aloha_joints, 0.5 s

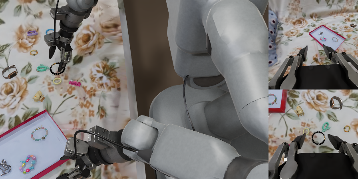R joints 6 31 -84 99 88 -17 19, 467 -212 51, 42 22 -88, 47 -88 0, 78. L joints -22 1 97 -130 -83 3 -31, 408 299 219, 71 -11 -70, -15 -99 0, 52. Camera 251 707 1146, -6 -57 -82, -99 10 0
[-0.384, 0.025, 1.688, -2.271, -1.454, 0.052, -0.548, 0.52, 0.098, 0.538, -1.464, 1.735, 1.533, -0.290, 0.323, 0.77]

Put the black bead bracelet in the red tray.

[-0.384, 0.025, 1.688, -2.271, -1.454, 0.052, -0.548, 0.53, 0.094, 0.506, -1.465, 1.733, 1.526, -0.277, 0.301, 0.77]
